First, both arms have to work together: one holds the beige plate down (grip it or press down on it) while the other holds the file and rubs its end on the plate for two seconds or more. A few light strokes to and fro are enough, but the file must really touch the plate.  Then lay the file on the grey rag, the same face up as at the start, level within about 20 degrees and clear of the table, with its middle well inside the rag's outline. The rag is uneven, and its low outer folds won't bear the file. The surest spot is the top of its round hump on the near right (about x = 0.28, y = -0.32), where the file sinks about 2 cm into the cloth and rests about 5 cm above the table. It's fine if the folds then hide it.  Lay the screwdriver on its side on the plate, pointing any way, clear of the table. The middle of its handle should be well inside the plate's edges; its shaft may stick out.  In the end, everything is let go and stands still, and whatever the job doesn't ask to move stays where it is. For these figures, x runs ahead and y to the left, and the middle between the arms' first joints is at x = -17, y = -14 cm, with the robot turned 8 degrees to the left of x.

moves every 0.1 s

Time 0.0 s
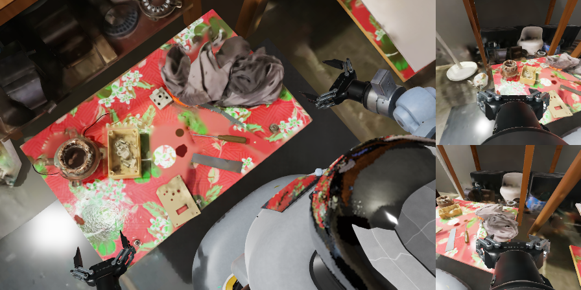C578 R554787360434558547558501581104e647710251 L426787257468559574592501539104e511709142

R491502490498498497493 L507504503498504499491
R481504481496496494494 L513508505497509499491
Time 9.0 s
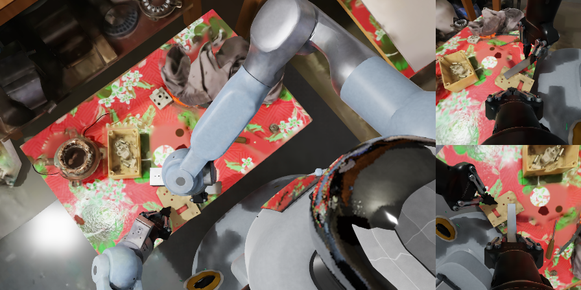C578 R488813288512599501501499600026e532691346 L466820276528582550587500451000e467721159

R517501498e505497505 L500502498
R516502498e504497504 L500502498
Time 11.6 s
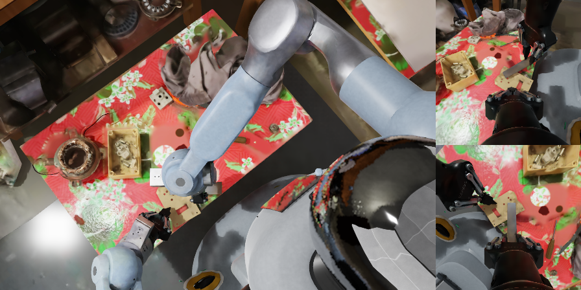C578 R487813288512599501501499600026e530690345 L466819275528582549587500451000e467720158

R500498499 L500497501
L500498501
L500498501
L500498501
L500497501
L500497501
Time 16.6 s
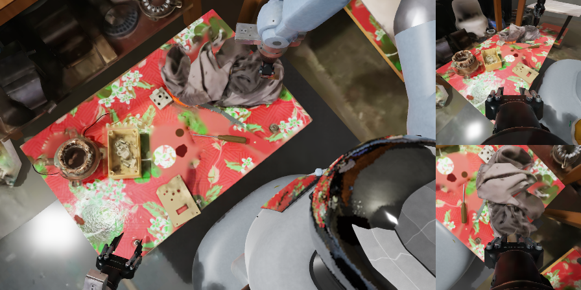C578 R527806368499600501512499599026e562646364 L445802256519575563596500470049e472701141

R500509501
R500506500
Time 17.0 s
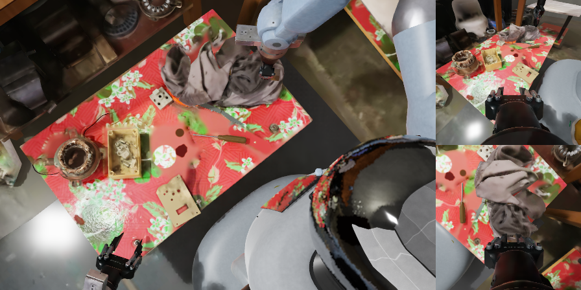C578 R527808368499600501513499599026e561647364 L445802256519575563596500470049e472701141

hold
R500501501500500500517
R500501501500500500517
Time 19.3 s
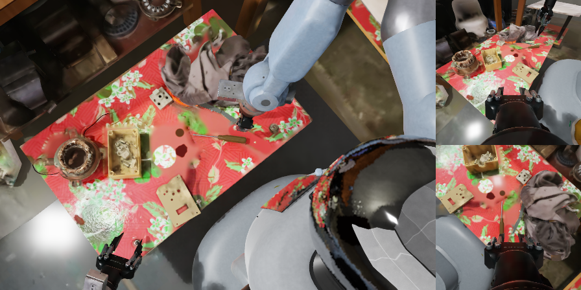C578 R510804332487599503514499599042e554652363 L445802256519575563596500470049e472701141

R497516482
R496513487499500501500e497518500
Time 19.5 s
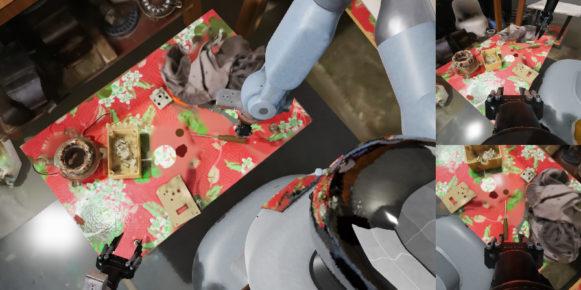C578 R509807329487599502513500599042e552655362 L445802256519575563596500470049e472701141

R497510489e501516501
R498508492
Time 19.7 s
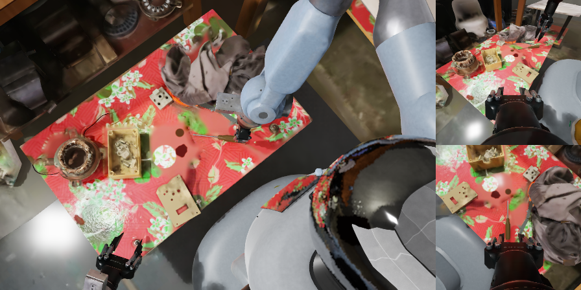C578 R508809327487599502514500599042e552658363 L445802256519575563596500470049e472701141

R498507493
R498506494
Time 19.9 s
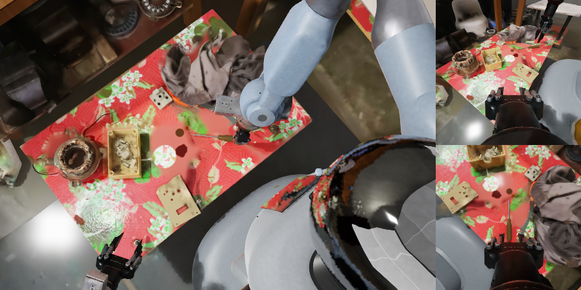C578 R508810326487599502514500599042e551660362 L445802256519575563596500470049e472701141

R499505494
R499505494
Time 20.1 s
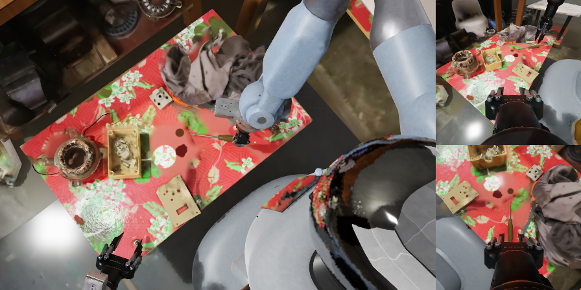C578 R508811325486599502513500599042e551661362 L445802256519575563596500470049e472701141

R499506494e503512501
R499505495e505511502
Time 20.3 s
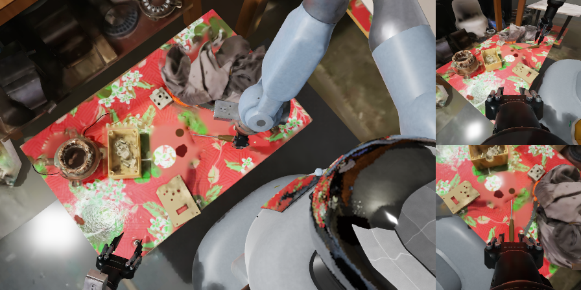C578 R507812324486599502513500599042e551663362 L445802256519575563596500470049e472701141

R500502498
hold
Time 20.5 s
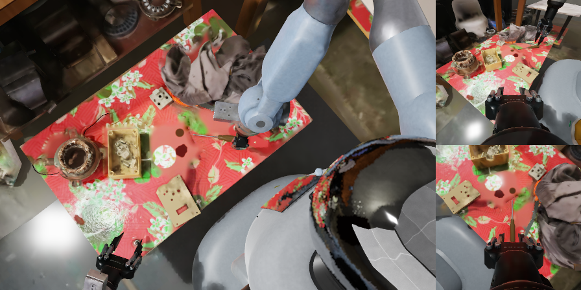C578 R507812323486599502514500599042e552664362 L445802256519575563596500470049e472701141

hold
hold
R498506501
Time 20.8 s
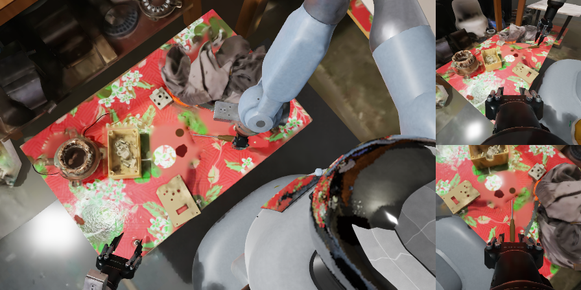C578 R507813323486599502514500599042e551664362 L445802256519575563596500470049e472701141

R495511502
R495513501
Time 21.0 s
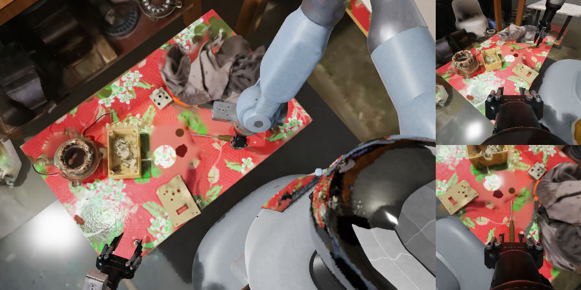C578 R506815324486599502514500599042e551666362 L445802256519575563596500470049e472701141

R495510501
R498506500e504510501
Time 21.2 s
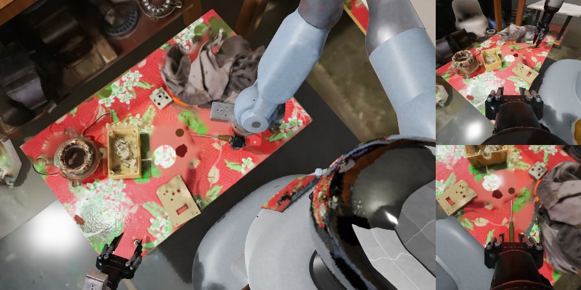C578 R505817324486599502514500599042e550668362 L445802256519575563596500470049e472701141

R499505499e507510501
R500507499
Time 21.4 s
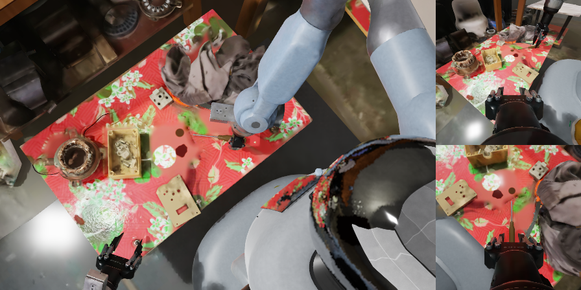C578 R505818324486599502514500599042e552670362 L445802256519575563596500470049e472701141

R500508499
R500508500
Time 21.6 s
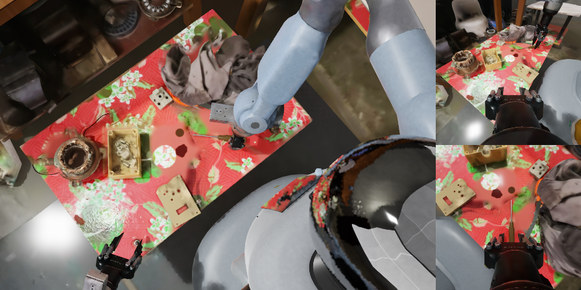C578 R505819324487599502514500599042e551671362 L445802256519575563596500470049e472701141

R499507499
R499504499500499500460
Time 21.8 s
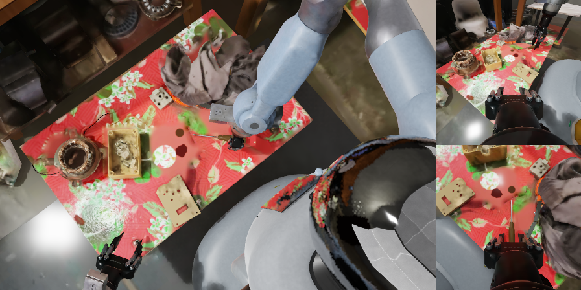C578 R505820324487599502514500599036e551672362 L445802256519575563596500470049e472701141

R500501498500499500460e504505501
R501500499500500500470e505504501
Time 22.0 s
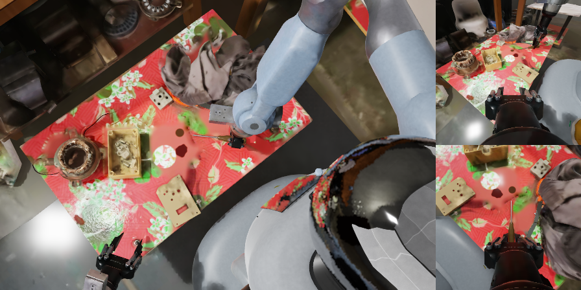C578 R504821324486599502513500599021e552672362 L445802256519575563596500470049e472701141

R501500498500500500480
R501500498500500500480
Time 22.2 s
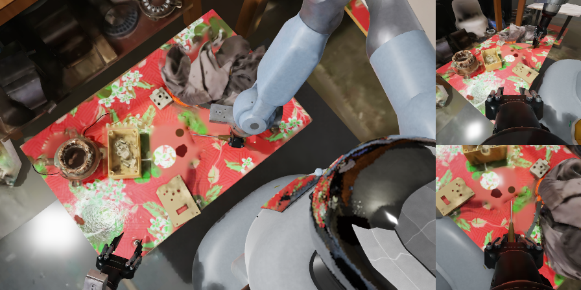C578 R505821325486599502513499599021e552673362 L445802256519575563596500470049e472701141

R501500497500500500480
R501500497
